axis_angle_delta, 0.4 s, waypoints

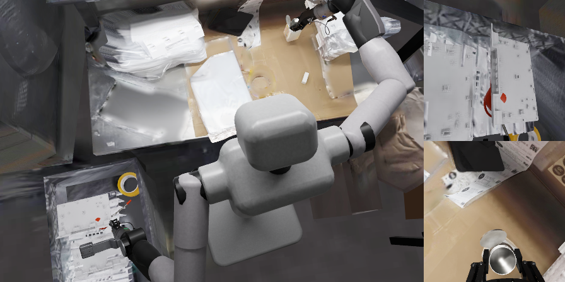R 533 -340 120, 32 28 -91, 64 -77 -1, 37. L 15 570 -104, 33 41 -85, 94 -5 34, 22. Camera -113 200 1357, 23 -7 -97, -30 -95 0

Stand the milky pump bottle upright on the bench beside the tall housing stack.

right position: 0.1 -0.4 -2.3; rotation: -0.73 0.37 -0.58 1.1; gripper: 0.0
left position: 0.0 0.0 0.0; gripper: 2.1
